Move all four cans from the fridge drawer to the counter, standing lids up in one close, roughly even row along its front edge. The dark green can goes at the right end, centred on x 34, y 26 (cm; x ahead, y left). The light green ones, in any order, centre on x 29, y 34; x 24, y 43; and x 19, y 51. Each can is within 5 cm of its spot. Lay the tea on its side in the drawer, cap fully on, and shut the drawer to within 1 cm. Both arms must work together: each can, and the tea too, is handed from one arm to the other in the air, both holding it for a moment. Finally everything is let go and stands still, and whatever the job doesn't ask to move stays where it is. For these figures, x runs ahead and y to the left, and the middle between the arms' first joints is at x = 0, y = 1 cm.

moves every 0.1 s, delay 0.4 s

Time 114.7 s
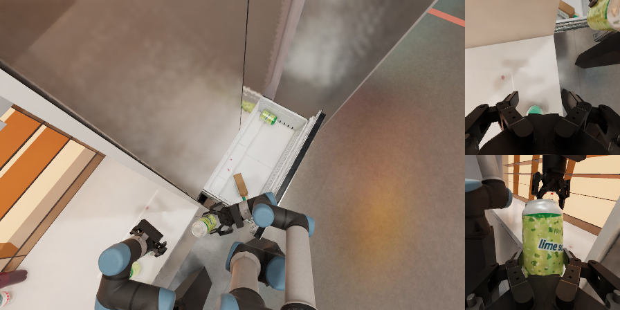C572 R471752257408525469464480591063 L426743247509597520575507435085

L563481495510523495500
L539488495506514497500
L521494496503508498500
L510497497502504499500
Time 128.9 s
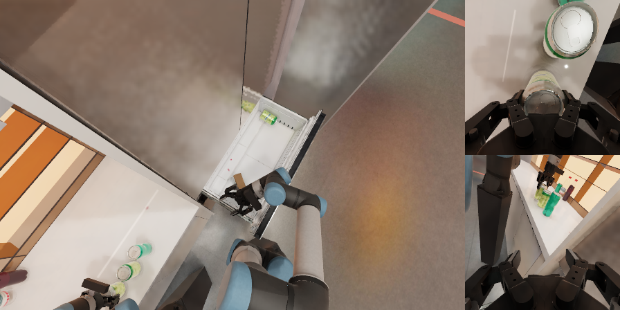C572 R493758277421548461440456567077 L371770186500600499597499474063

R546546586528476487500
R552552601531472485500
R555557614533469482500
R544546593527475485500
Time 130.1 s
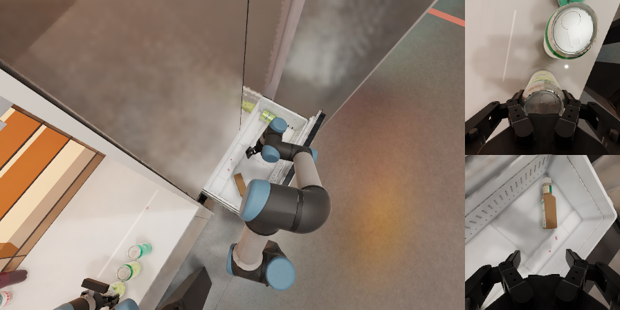C572 R530796349474595483409470471077 L371770186500600499597500474063

R531543607526476474500
R529542607526476473500
R526539600525478472500
R521535589523480474500
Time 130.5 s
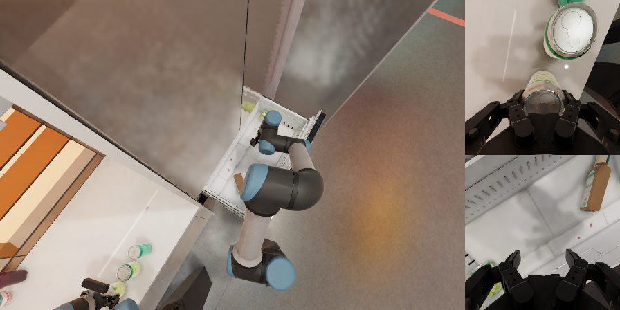C572 R539807373492600499414493449077 L371770186500600499597500474063

R517530576521483476500
R513525563518486478500
R510520550515489481500
R507516538512492485500
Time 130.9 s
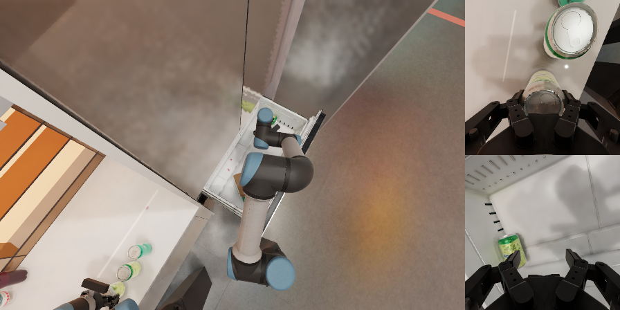C572 R546817398512597521428523435077 L371770186500600499597500474063

R505511526509495489500
R503507516505497493500
R501504509503498496500
R501502505
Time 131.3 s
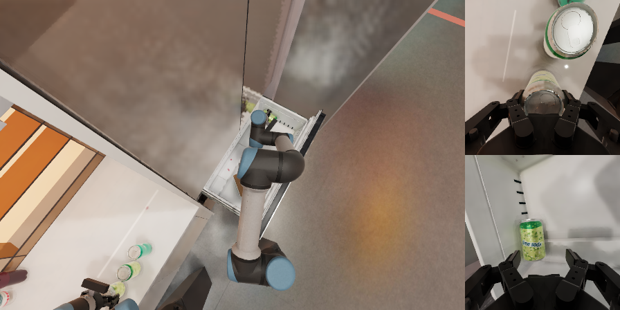C572 R550824414525589538443546432077 L371770186500600499597500474063

R500501503
R500500502
hold
hold
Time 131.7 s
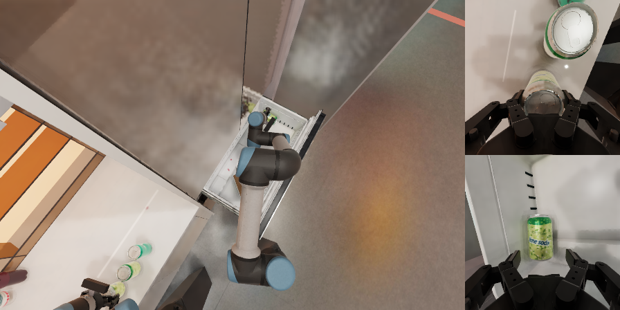C572 R550826419530585544449553433077 L371770186500600499597500474063

hold
hold
hold
R506512505497499502500
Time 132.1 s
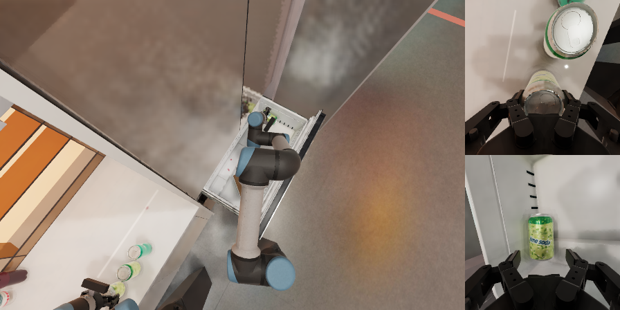C572 R550826420530584545450554433077 L371770186500600499597500474063

R516532513491497505500
R521542517488497507500
R519537514490497507500
R514526509492498505500
R509515505496499503500
R505508502
R503504501
R502502500
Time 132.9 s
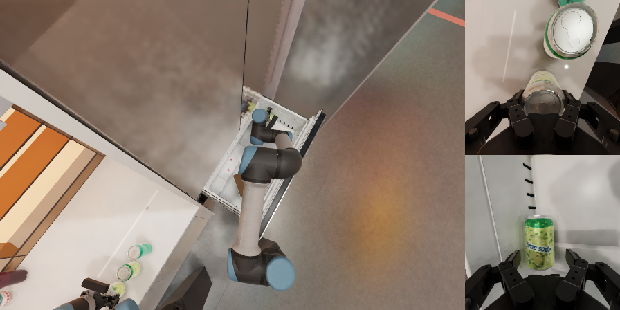C572 R554833423526588539449547428077 L371770186500600499597500474063

R502501499
hold
hold
hold
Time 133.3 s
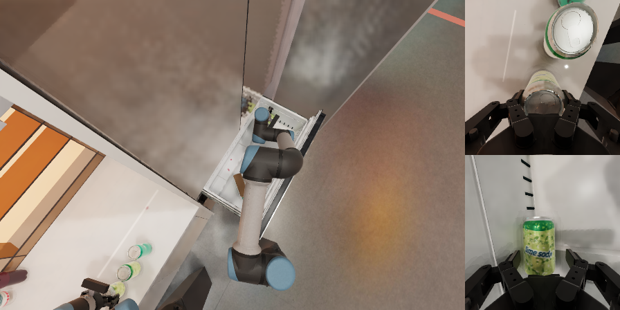C572 R555836424524590537449544426077 L371770186500600499597500474063

hold
R498506500
R498512500
R498513501
R495511497
R493507493
R491503490
R490502488
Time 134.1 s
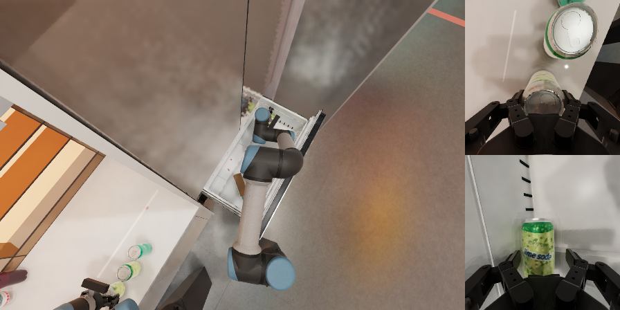C572 R556838424524590537449543426077 L371770186500600499597500474063

R489501487
R489500487
R490499489
R491498490
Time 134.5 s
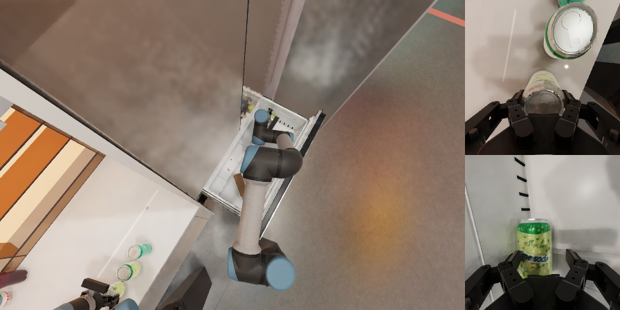C572 R555840422524590537449544426077 L371770186500600499597500474063

R492497492
R492496493
R493496494
R493490493
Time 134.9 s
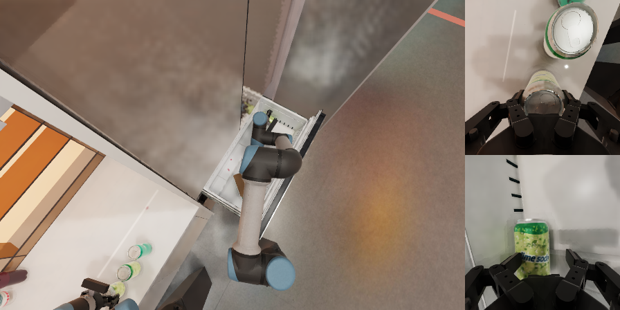C572 R553841419524590536449543426077 L371770186500600499597500474063

R493485492
R494481492
R495483494
R496487497
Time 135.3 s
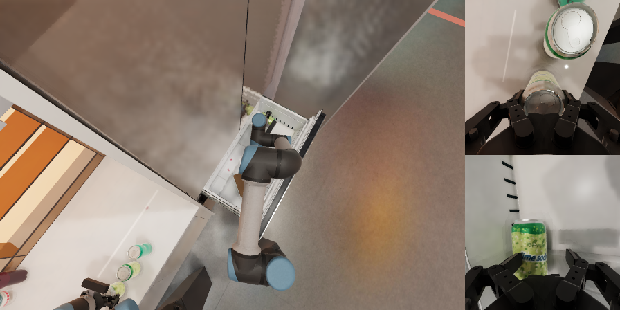C572 R552841417524590536449543426077 L371770186500600499597500474063

R497490499
R498492501
R498493502
R498493502
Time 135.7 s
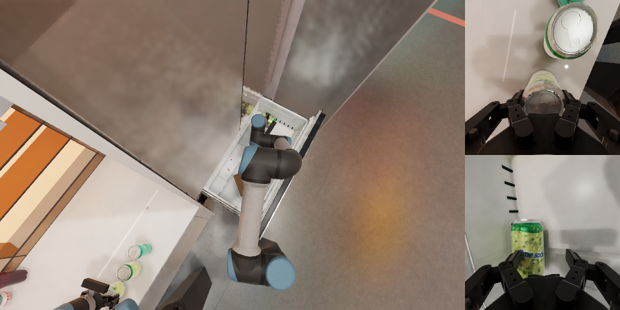C572 R550839415524590536449543426077 L371770186500600499597500474063

R499494502
R499496502
R500497501
R500499501
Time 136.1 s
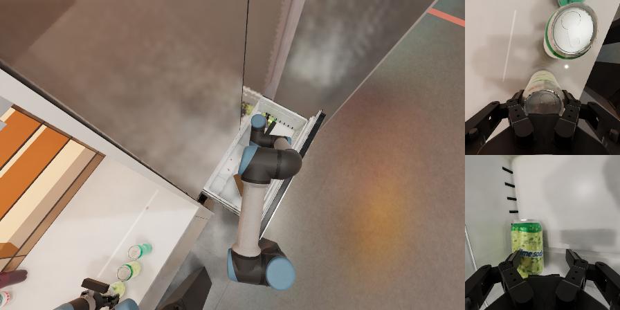C572 R550838414524590536449543426077 L371770186500600499597500474063

hold
hold
hold
R501499501498500501500
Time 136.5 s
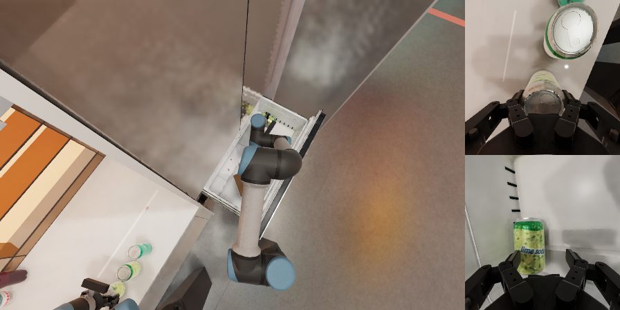C572 R550836415524590537449544426077 L371770186500600499597500474063

R502494505495499504500
R504485509491497508500
R506475513488496512500
R507466514486496515500
R507462512487496515500
R506465509489497513500
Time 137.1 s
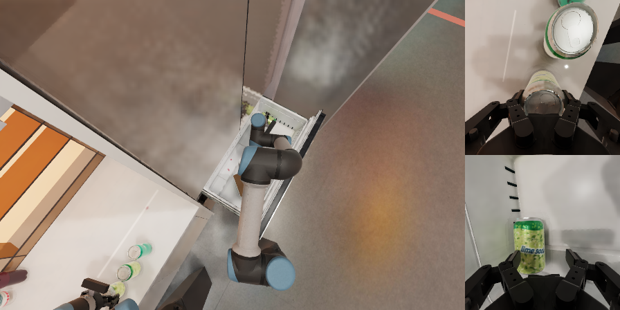C572 R550836415523591535448542425077 L371770186500600499597500474063

R505474506493498509500
R504483504496499505500
R503490502498499503500
R502495502
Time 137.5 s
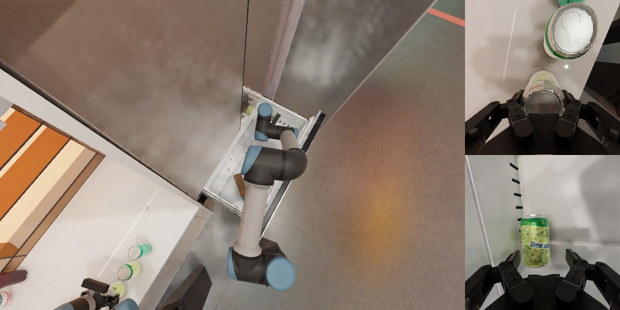C572 R551829418512596526447528420077 L371770186500600499597500474063

R502497501
R502498501
R501498501
hold
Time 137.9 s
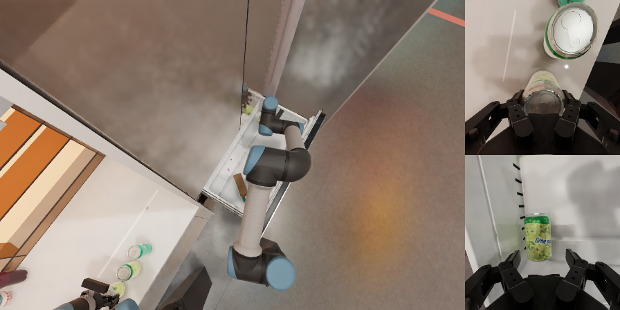C572 R552825419506598521447521418077 L371770186500600499597500474063

hold
hold
hold
hold
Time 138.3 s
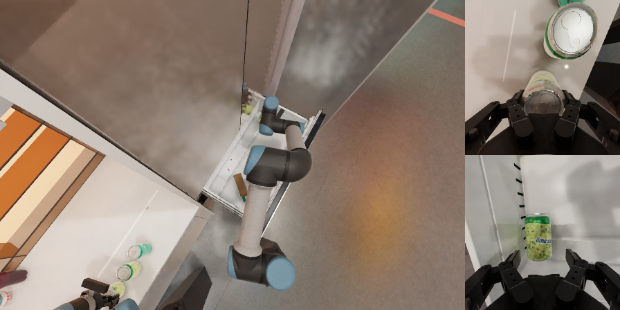C572 R552824419505598521447520418077 L371770186500600499597500474063

R501506502501501498500
R503518508505501495500
R506535515510501490500
R508551519515502486500
R508561519518503483500
R507560515519503483500
R504551509516503486500
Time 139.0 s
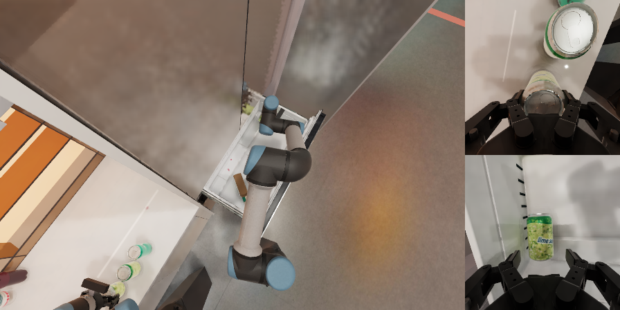C572 R552824420507597523447523418077 L371770186500600499597500474063

R502537503511502490500
R500525500506502494500
R499517498503501497500
R499512497
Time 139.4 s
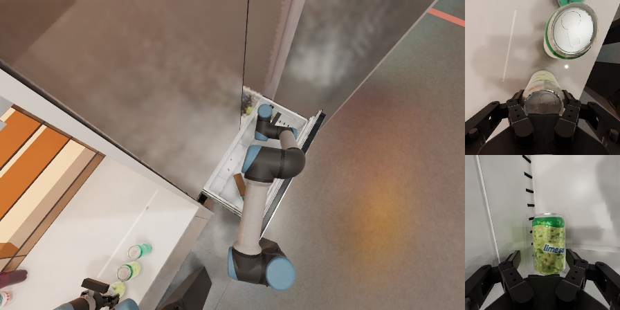C572 R555836425519591536450541424077 L371770186500600499597500474063

R498509497
R498508497
R498507497
R498506497
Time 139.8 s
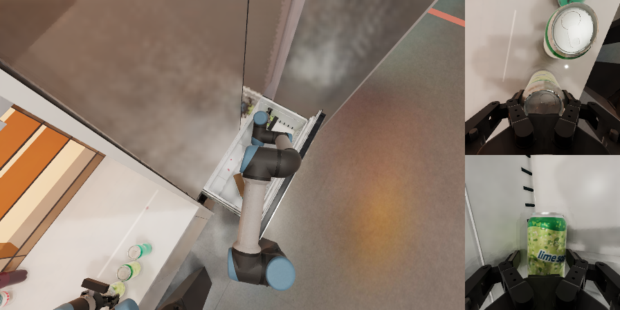C572 R556841426526587543451550428077 L371770186500600499597500474063

R499504498
hold
hold
hold
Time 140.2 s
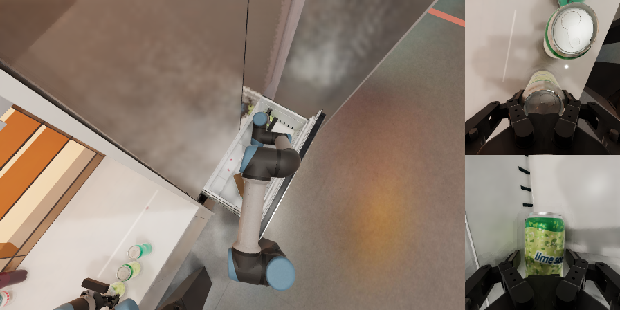C572 R555843426526587543452550428077 L371770186500600499597500474063

hold
hold
R500498500500500500471 L500500500500500500522
R500498500500500500471 L500499500500500500522
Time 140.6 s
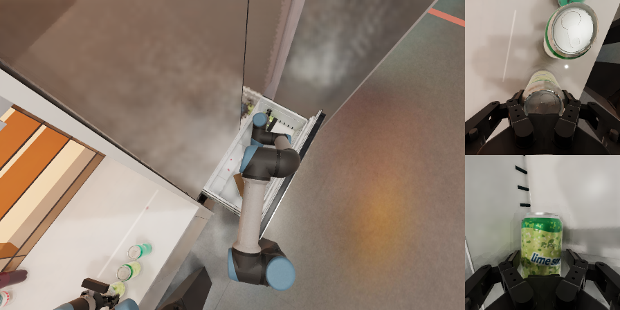C572 R555844426526587543451550428077 L371770186500600499597500474063

R500497500500500500471 L500499500500500500522
R500497501 L500499500500500500522
R500496501500500500483 L500498500500500500518
R501496501500500500485 L500498501
R500490500500500500485 L499492501
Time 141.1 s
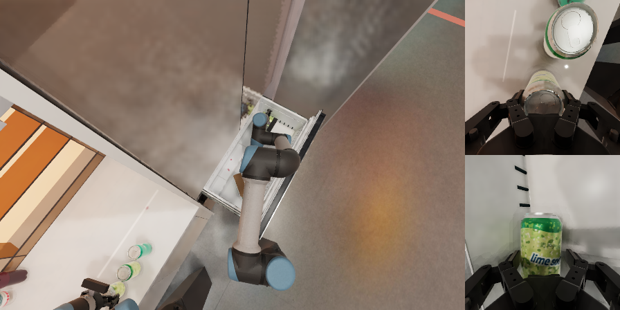C572 R555844425526587542451550428071 L371770186500600499597500474065

R499485499500500500485 L499486501
R498479498 L499481501
R498476498 L499478501
R497474497 L500476500
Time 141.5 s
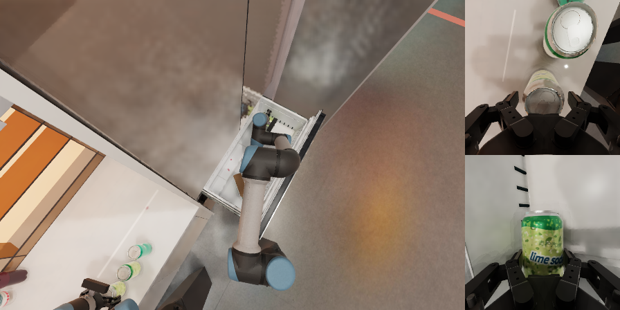C572 R555844425526587542451549428062 L371770186500600499597499474085

R497474497 L500475500
R497473497 L500475500
R497476498 L500478500
R498481499 L499484500
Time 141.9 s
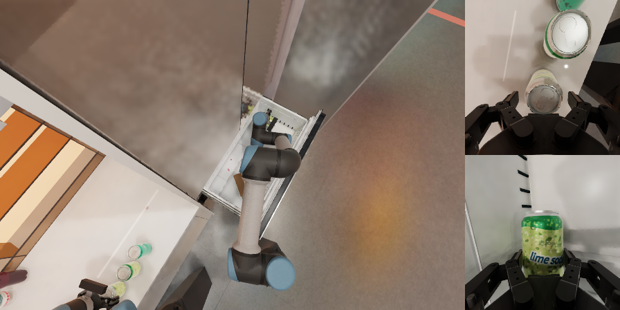C572 R555841424526587542451549428062 L371766186500600499597499474085

R498486500 L499490500
R499491501 L499494501
R500494501 L500497501
R500495502 L500498500
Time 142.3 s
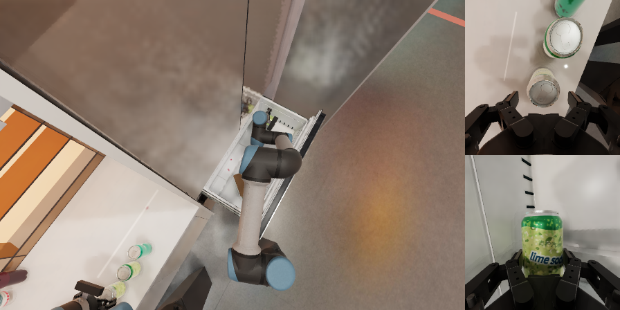C572 R554836423526587542451549428062 L371760186500600499597499474085

R500496502
R500497502
R500498501
hold
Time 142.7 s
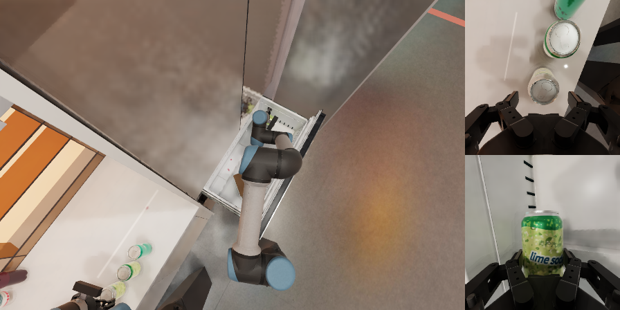C572 R554834423526587542451549428062 L370758186500600499597499474085

hold
hold
hold
hold
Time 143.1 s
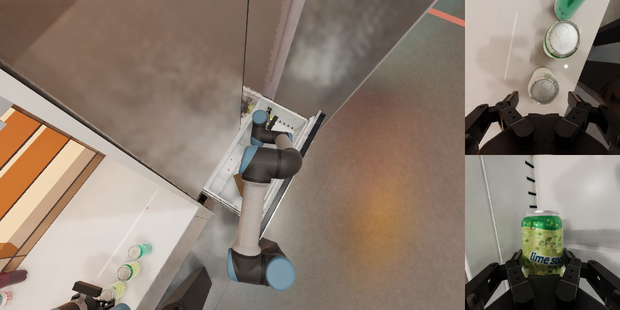C572 R554833423526587542451549428062 L371758186500600499597500474085

R499500498500500501490
R497498494498501503490
R493495486495503507490
R488490475492505511490
R483485462488507515490
R477479448484510520490
R470473432481513523490
R463466416477517527490
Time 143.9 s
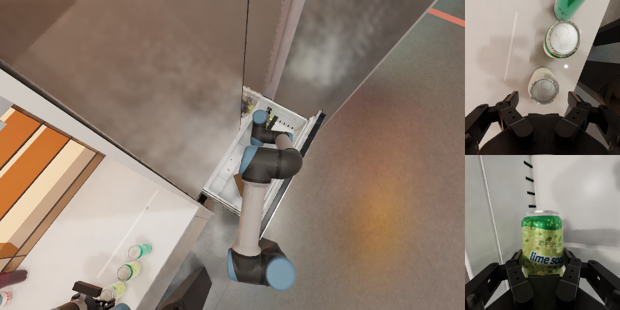C572 R553832422524588541450547428062 L370758186500600499597500474085

R456459398473521529490
R449451381469525531490
R459460404475520524490
R454454392473523525490
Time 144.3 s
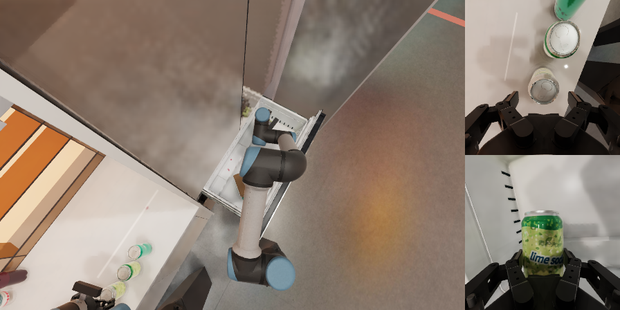C572 R547827411513595529439530427062 L370758186500600499597500474085

R448446380469526525490
R457456402475522520490
R449447385470526522490
R462460414477519516490
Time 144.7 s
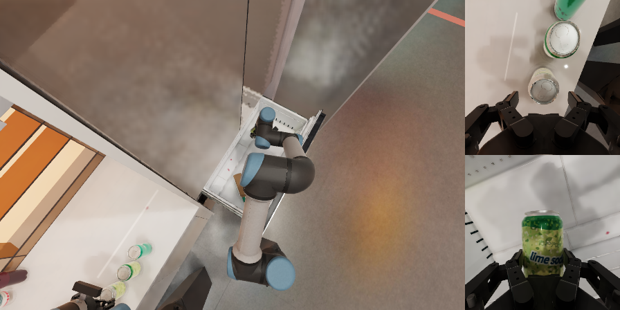C572 R536817387493600506423498436062 L370758186500600499597500474085

R452450395472524518490
R443439377466528520490
R453450398471524516490
R444440383465528517490
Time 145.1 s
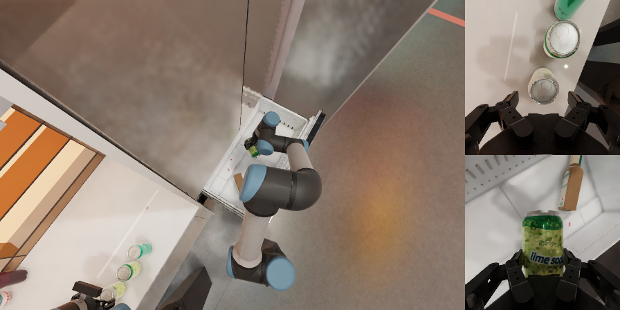C572 R525805361474596487415471456062 L371758186500600499597500474085

R459456414474521512490
R450447399468525514490
R443439388462529515490
R453450408468524512490
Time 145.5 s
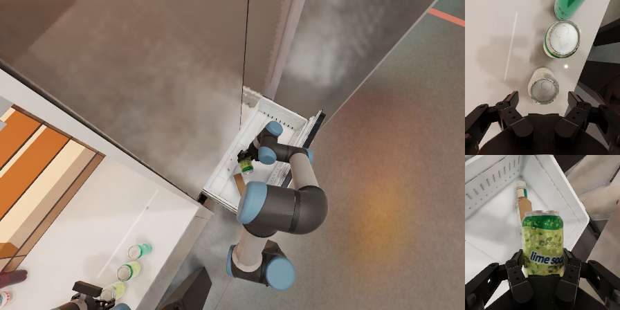C572 R513792336456586473415451483062 L371758186500600499597500474085

R447445400463527512490
R445443398460528512490
R456455420468522509490
R453454417465524510490
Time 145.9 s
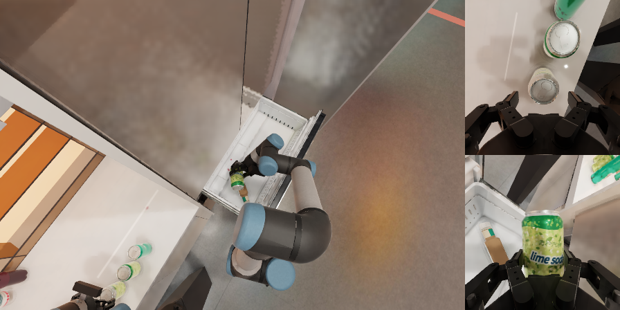C572 R502779312441571463421441514062 L371758186500600499597500474085

R453455419463524509490
R451456419460525509490
R453458423459525509490
R457464431462523508490
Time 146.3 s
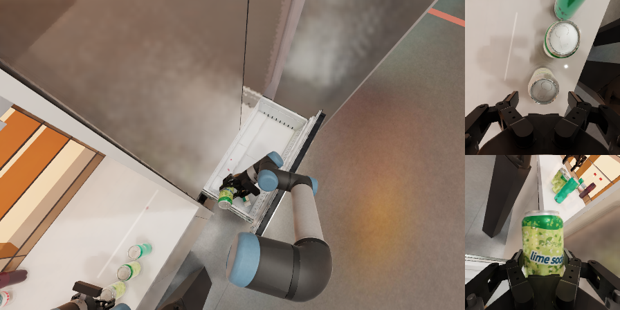C572 R489766289426553459433443547062 L371758186500600499597500474085

R463471443466520507490
R471478456472516505490
R479486469479511504490
R487491481486507503490
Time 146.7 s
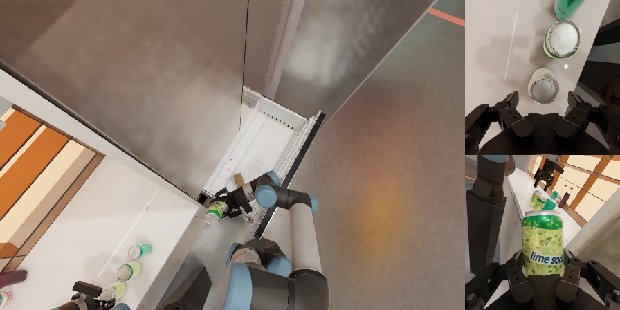C572 R478756270415535461448458575062 L371758186500600499597500474085

R493495489492504502490
R496498494495503501490
R498499497497502501490
hold
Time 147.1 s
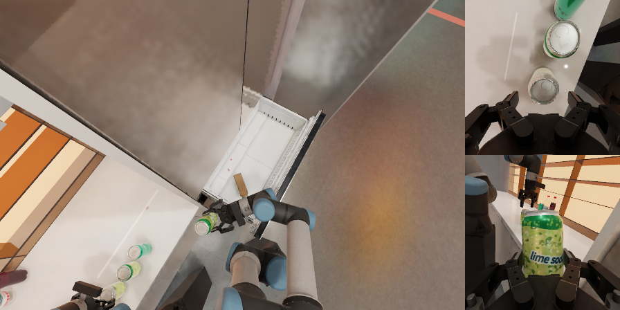C572 R471750258408522466461476589062 L371758186500600499597500474085

hold
hold
hold
hold
